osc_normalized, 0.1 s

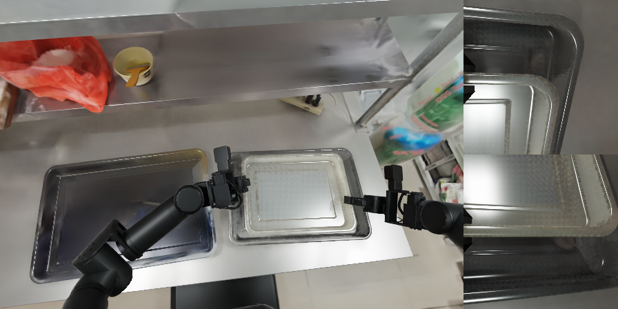R 339 -474 58, 36 38 -85, -3 -91 -42, 13. L 434 -104 60, 32 -42 -85, -3 -90 43, 13. Camera 181 -16 909, 40 -6 -92, -9 -100 2

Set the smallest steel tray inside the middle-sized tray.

[-0.001, -0.004, -0.014, 0.000, 0.000, 0.000, 1.00, -0.002, -0.001, -0.017, 0.000, 0.000, 0.000, 1.00]
